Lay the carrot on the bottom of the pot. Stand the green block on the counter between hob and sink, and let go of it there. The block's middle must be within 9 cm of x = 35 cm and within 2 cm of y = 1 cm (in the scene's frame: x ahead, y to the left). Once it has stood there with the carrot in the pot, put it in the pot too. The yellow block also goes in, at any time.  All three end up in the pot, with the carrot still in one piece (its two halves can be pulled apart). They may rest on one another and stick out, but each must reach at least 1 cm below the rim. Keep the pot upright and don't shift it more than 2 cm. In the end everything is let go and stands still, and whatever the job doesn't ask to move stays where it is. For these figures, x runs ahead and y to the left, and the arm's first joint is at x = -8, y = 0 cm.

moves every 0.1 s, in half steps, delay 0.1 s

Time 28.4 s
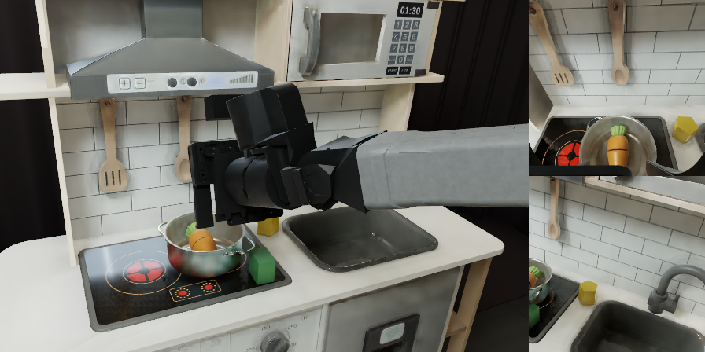C523 R490576388457537582589504545062

R599566442516518498500
R581564467511522497500
R566556486508524494500
R542530496504518496500
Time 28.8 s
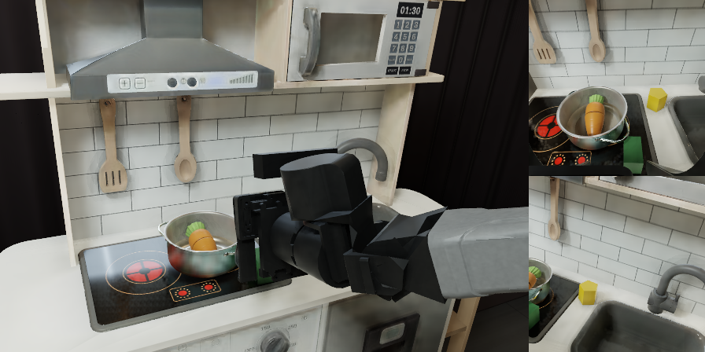C523 R504586380463531588592501539062

R525510494504510498500
R514498494504506501500
R511500491
R508500491
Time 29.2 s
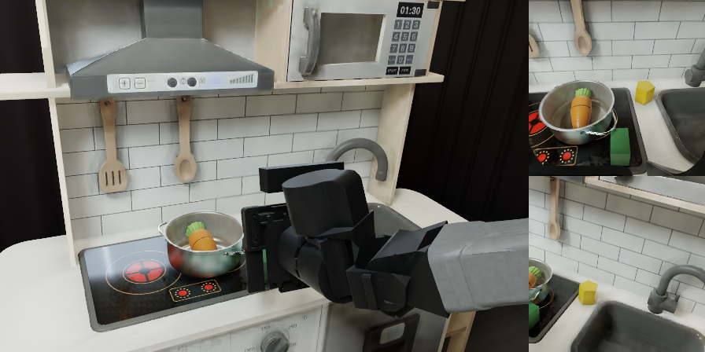C523 R507588381468531590594499534062

R508500491
R507498493
R504498496
hold
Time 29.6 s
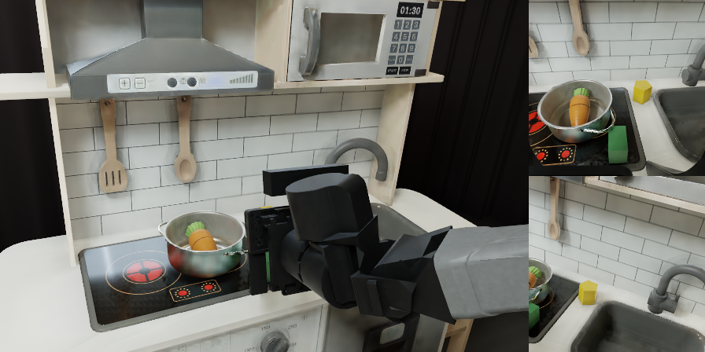C523 R508588380469530590594499533062

hold
hold
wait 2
R495508534497500497500
R490516568494502494500
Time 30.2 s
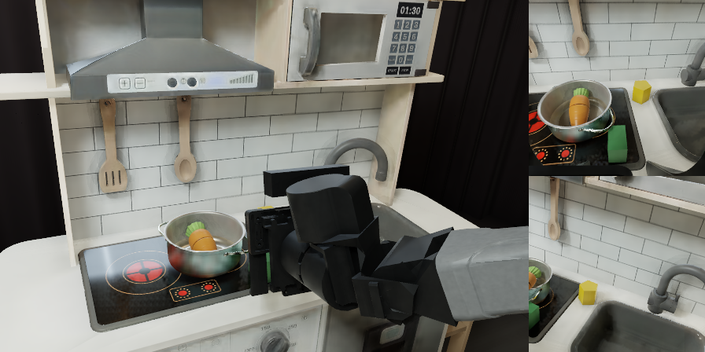C523 R507588380469528591595499533062

R486546572493500490500
R480552558497494492500
R474516539503490500500
R479496525506490503500
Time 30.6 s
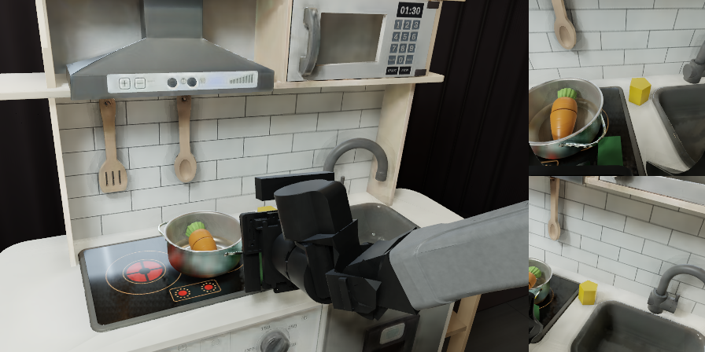C523 R506595389472531591595499530062

R486490514504494501500
R492496512
R499504510
R499504510
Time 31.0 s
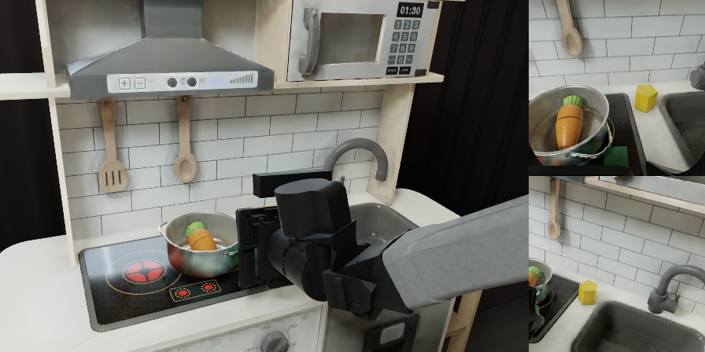C523 R504594390469528591595501532062

R499504510
R499504510
R497500509
R496494507
R497490506
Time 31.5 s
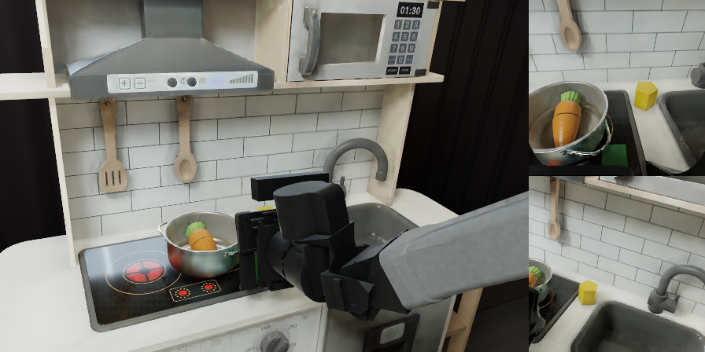C523 R505595391469530590594499533062

R496488504
R496490504
R497494503
hold
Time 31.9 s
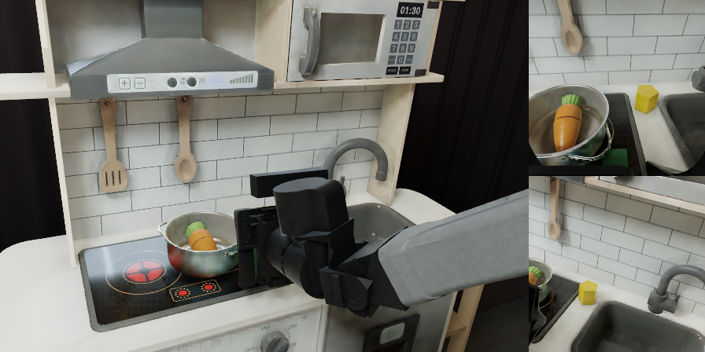C523 R504594391469529591594499533062

hold
hold
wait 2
R500500500500500500460
R500500500500500500460
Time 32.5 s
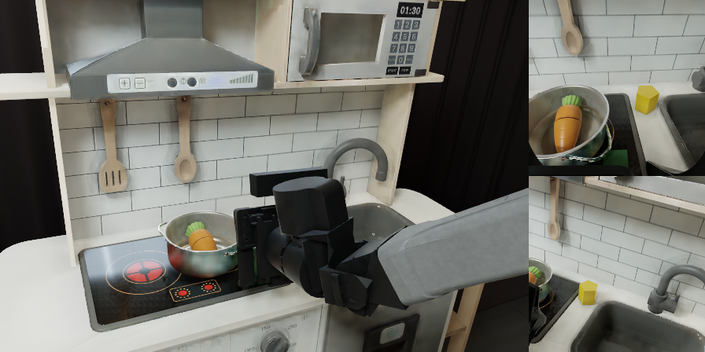C523 R504594391469529590594499533055

R500500500500500500460
R500500500500500500474
R501500499500500500478
R501500499500500500478
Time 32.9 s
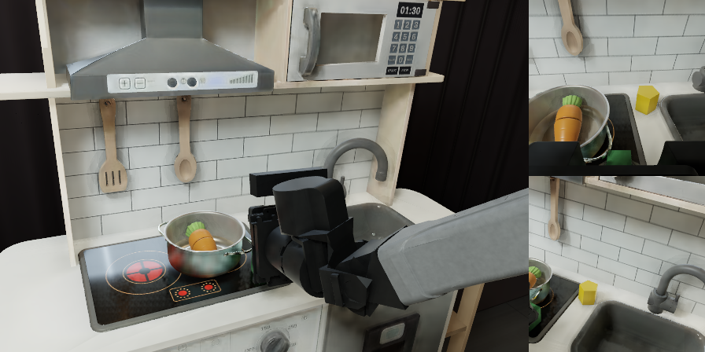C523 R504594391469529590594499533023

R500500500500500500478
R518492501
R537484502501502501490
R550456514504502504490
R550434526509500508490
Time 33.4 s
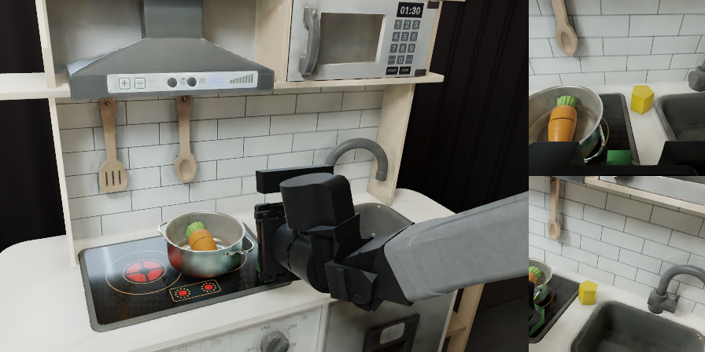C523 R509592393471529591595499531023

R555440535509492505490
R553448543509484503490
R537510525498478496490
R514564505491472492490
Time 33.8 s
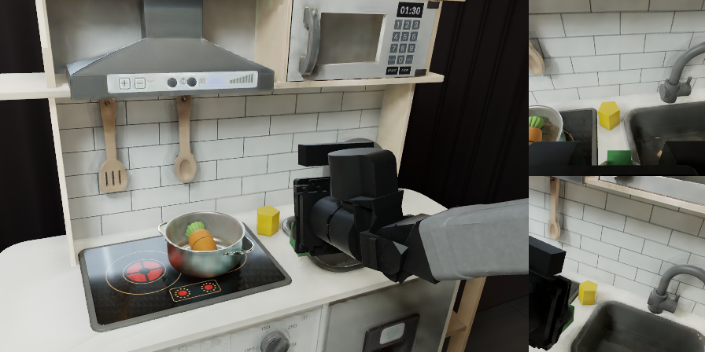C523 R521587401471528592595500530022

R488564492494474494490
R488560483496480496490
R490538482497486497490
R497524486499492499490
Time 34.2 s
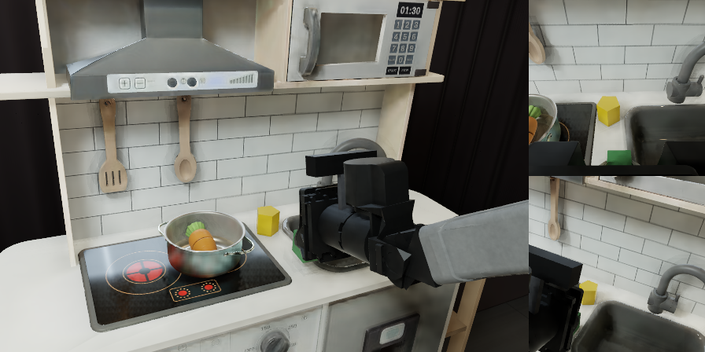C523 R520591402463528589592499539022

R501526487497496497490
R504526487
R505528486
R505528486494498497490
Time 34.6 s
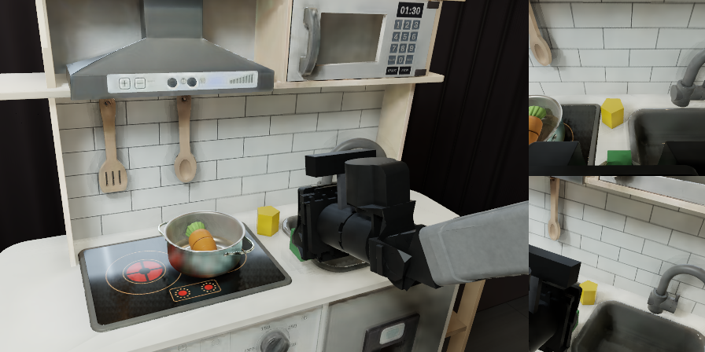C523 R519591401461527588591499541022

R504522490
R501508496
R501504499
hold
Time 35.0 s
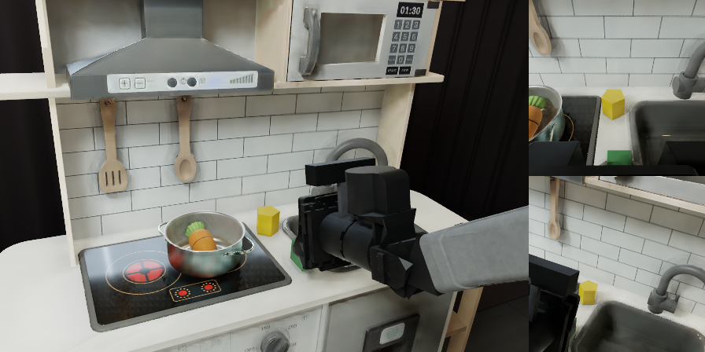C523 R519594400460529587591499542022

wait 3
R497480503506500503530
R496460507509500505530
R497422511513500507528
R496384516514500508507
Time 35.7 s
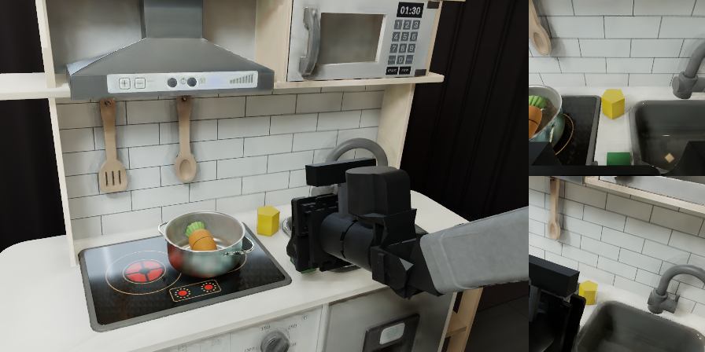C523 R520594400460529587591499542050

R492384531510496504500
R488398544503490500500
R482436554491480495508
R473464563486470489508
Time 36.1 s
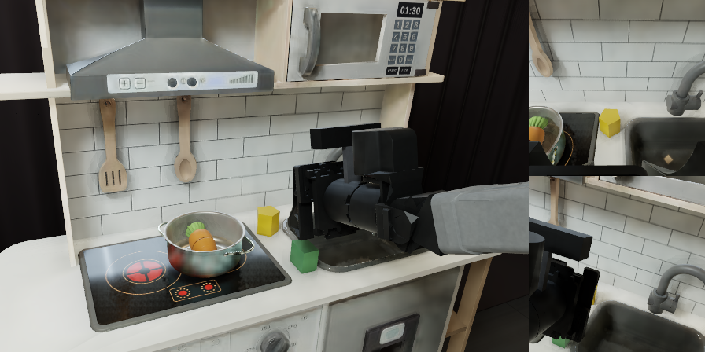C523 R520583404460531586590499543054

R458488568486464489518
R447500568487460490511
R446518548491466492506
R453530529494472494500
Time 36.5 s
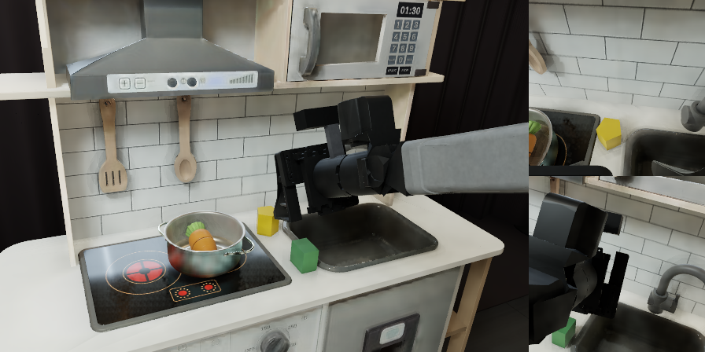C523 R516586414451545574583500556075

R468514514499482499500
R475492512504490501500
R480472512509494503500
R485470513509496503500
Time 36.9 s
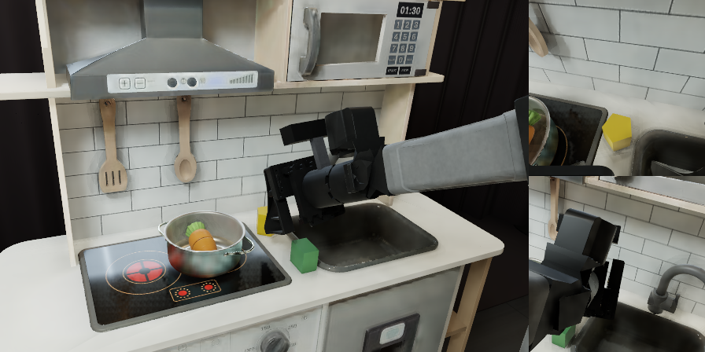C523 R513592415446550568578501562074

R486472512506498503500
R486472512506498503500
R489478512
R494490506
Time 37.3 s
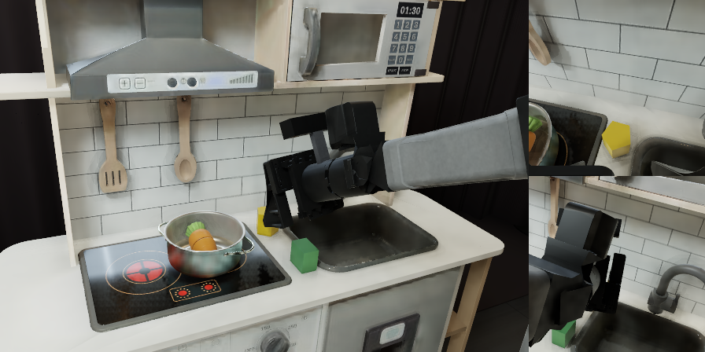C523 R512589417445547569578499563074

R496500502
R496504499
hold
hold
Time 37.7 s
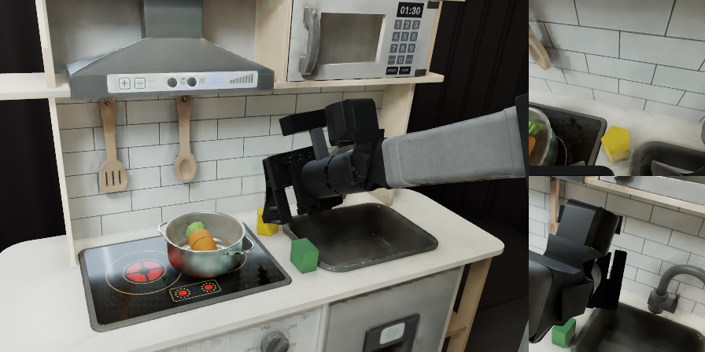C523 R512589417445547569578499563074

hold
hold
hold
hold
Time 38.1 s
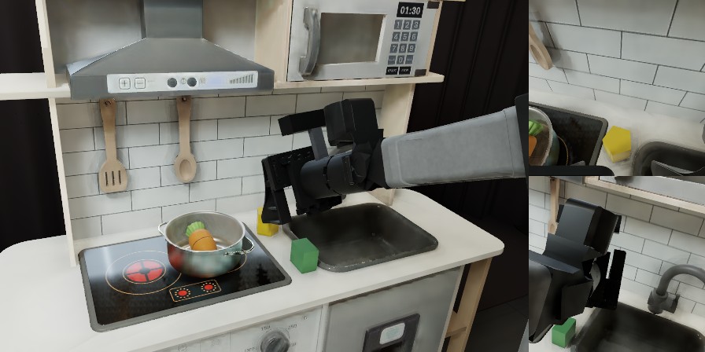C523 R511589417445547569578499563074

hold
R486514514499498499500
R470528529499494499500
R466536536497496497500
R468538536
R479518527
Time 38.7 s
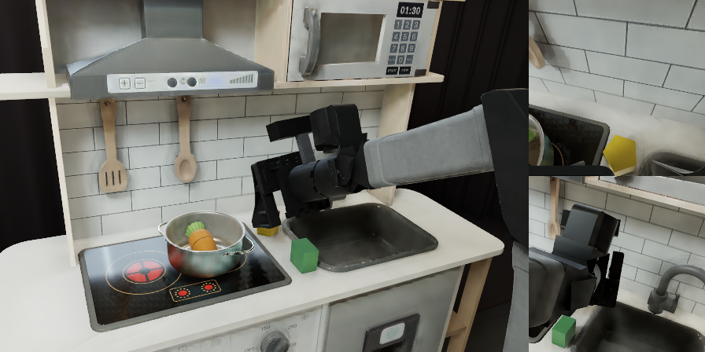C523 R507594421444550566576500565074

R491502521
R498494514
R500492511
R503496508
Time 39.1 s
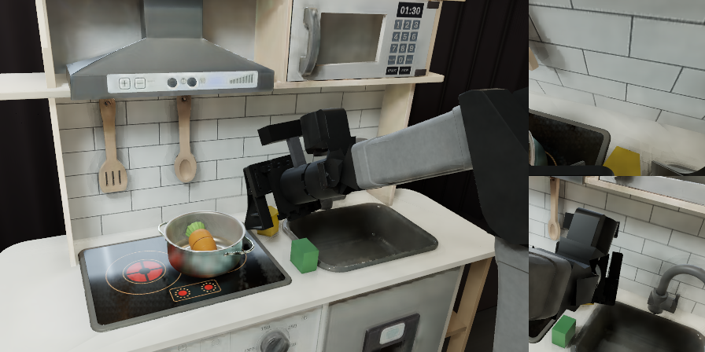C523 R505596423443550566576500565074

R503500506
R502498507
R503500506
R503500506
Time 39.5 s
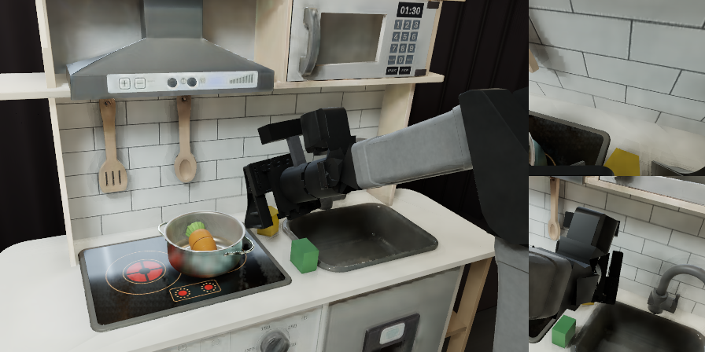C523 R505595424443549566576500565074

R503500503
hold
hold
hold
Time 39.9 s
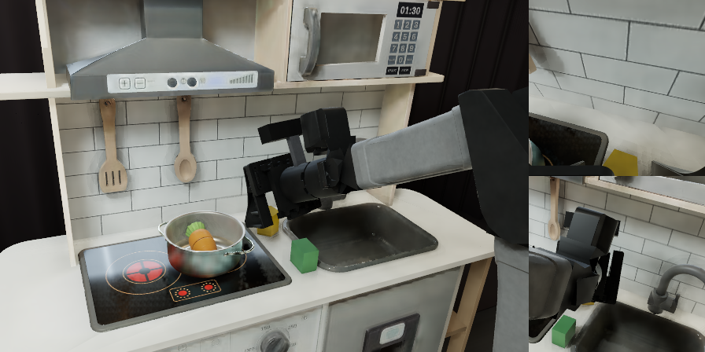C523 R505595424444549567576499565074

R500502500500500500460
R500502500500500500460
R500502500500500500460
R501502499500500500463
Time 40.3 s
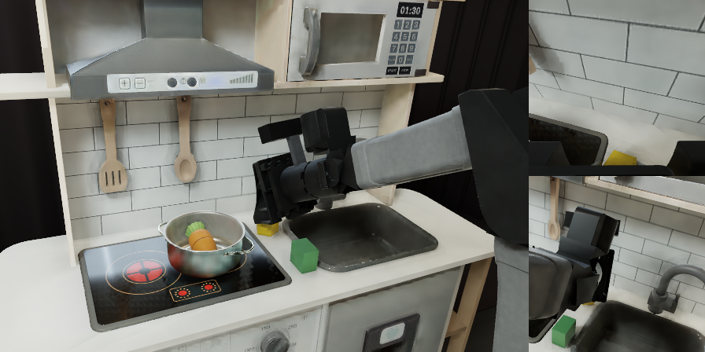C523 R505595424444549567576499565036

R501502499500500500465
R501502499500500500466
R501504499500500500466
R501468487504502504490
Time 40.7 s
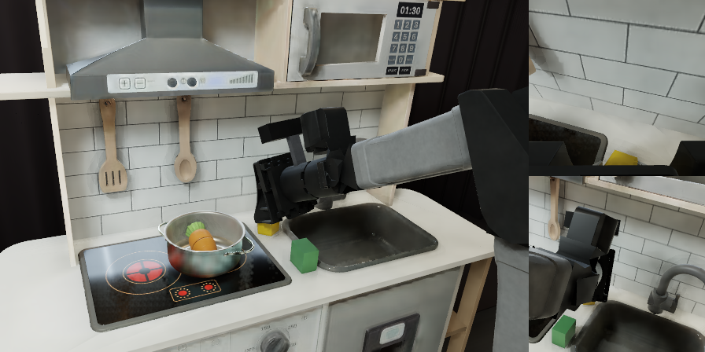C523 R505595425444548567576499565035

R501432476509502505490
R502428458517510511490
R501426443526516516490
R498430438524522518490
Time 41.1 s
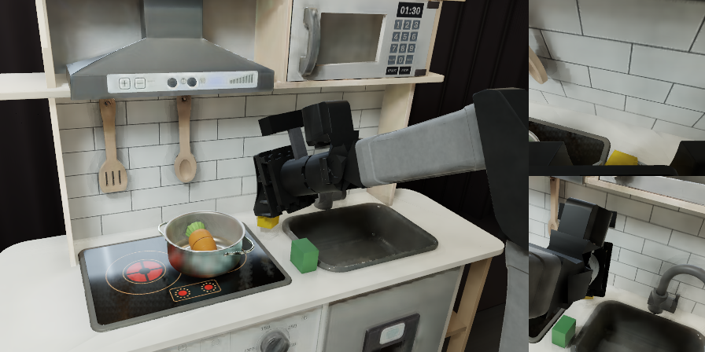C523 R504588422444542571577496563035

R494442442517526517490
R483422454512522514490
R476400458510518512490
R459412450500508506490
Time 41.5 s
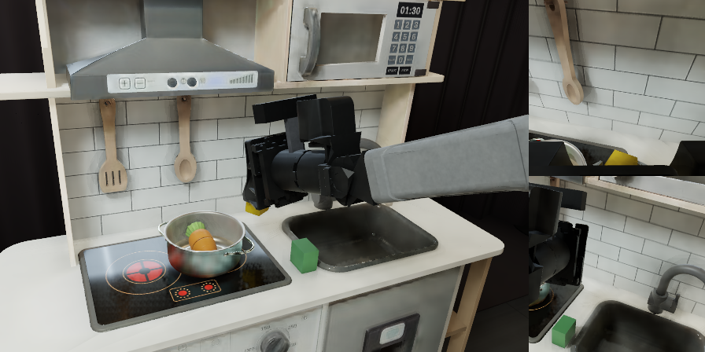C523 R499578412447532579582495557035

R442416448497500503490
R432458444490492499490
R428498445484488493490
R444516460486490495490
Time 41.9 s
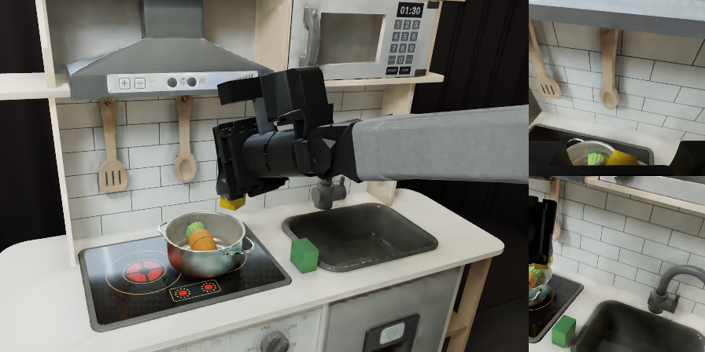C523 R489572404445537575579495561035

R458520474489492497490
R483504489494498500490
R491486497
R494480500
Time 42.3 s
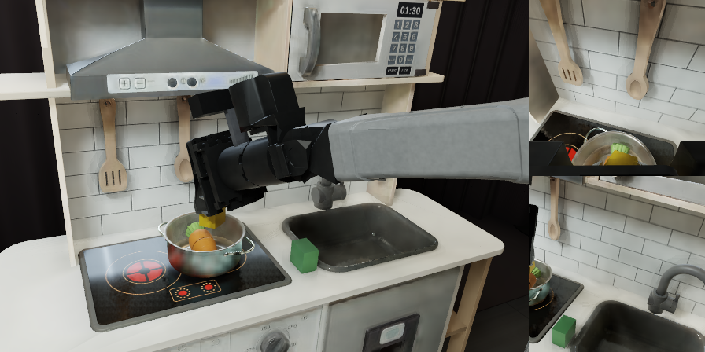C523 R483577399443544570576496565035

R494482500
R496486499
R496486499
R497488500
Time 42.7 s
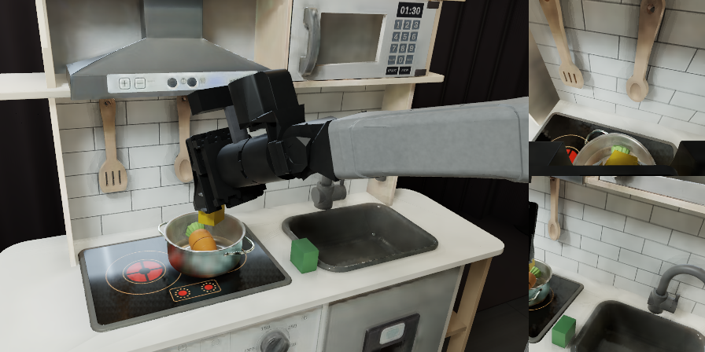C523 R482576399443544570576496565035

R499492499
hold
hold
hold
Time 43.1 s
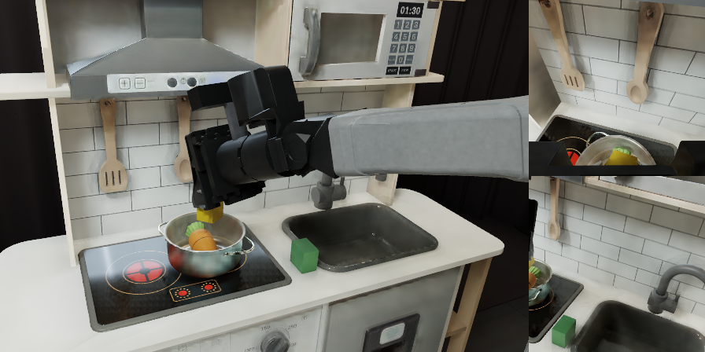C523 R482575399443543570577497564035

hold
R481514488496494499490
R461532474490488496490
R457556470489486495490
R464576471487486493490
R480556484493490496490
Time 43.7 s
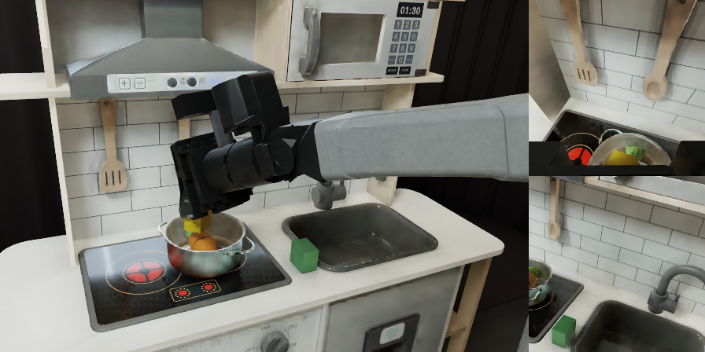C523 R476579396440546566573498568035

R491542489494494497490
R498536490494496497490
R501536490494496497490
R501538490493496496490
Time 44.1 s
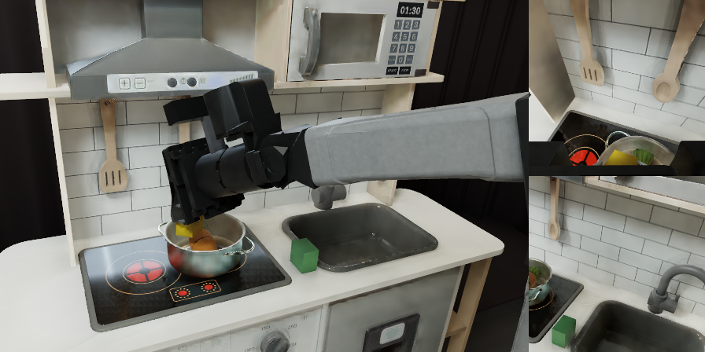C523 R475580396439545565573498569034

R503540489494496494490
R503540489494496494490
R503540489494496494490
R504534490494496494490
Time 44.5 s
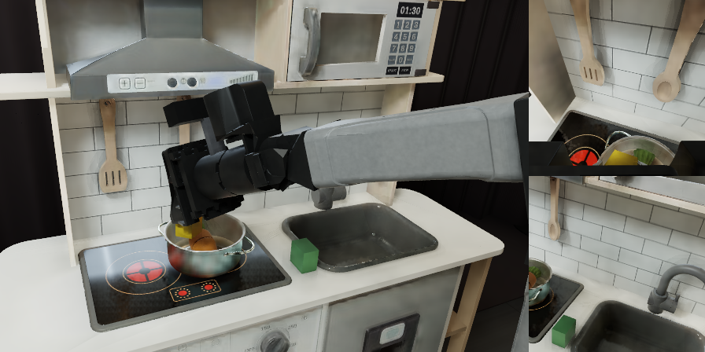C523 R475581396439546565573499569034

R501522493496496496490
R500508497
hold
hold
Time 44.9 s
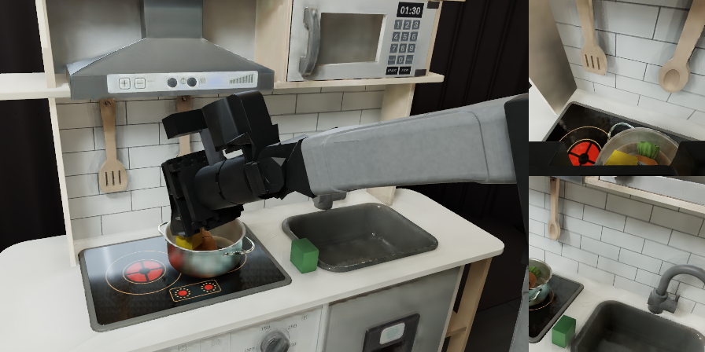C523 R475584394439548563571499570034

hold
hold
R506480506503502503514
R509456511507504507513
R513422515510506510513
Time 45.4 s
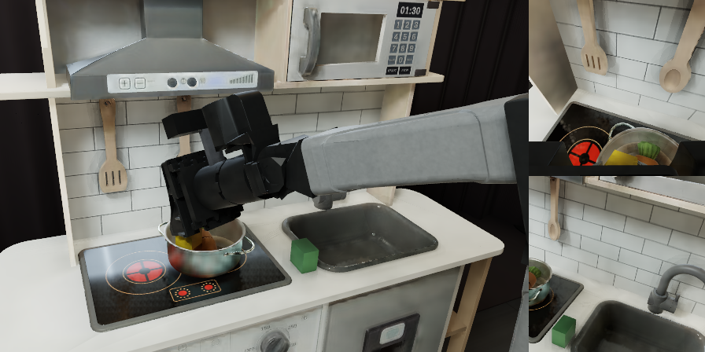C523 R474584394439548563571499570041

R516390518512506511500
R524370518513510512500
R532358522516512515500
R557382516512516511500
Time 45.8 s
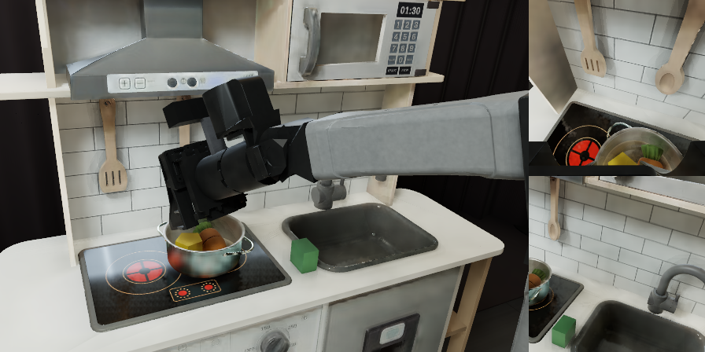C523 R476579394440550562572499570047

R574408512506518508500
R612462504497526500514
R640502498491532495514
R658526490488536492507
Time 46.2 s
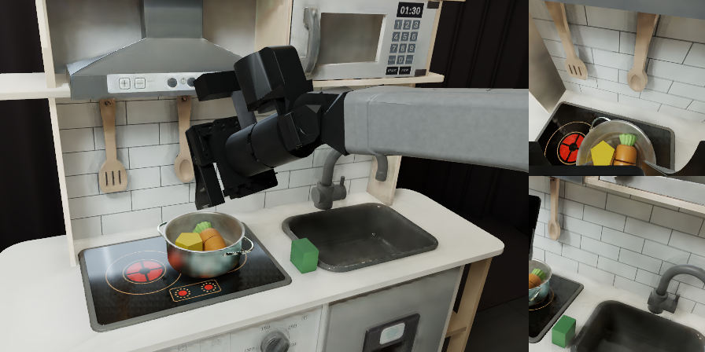C523 R492574394447553566578499562064

R661538490486538492500
R644534496488534492500
R630530497490532493500
R588520498493520496500
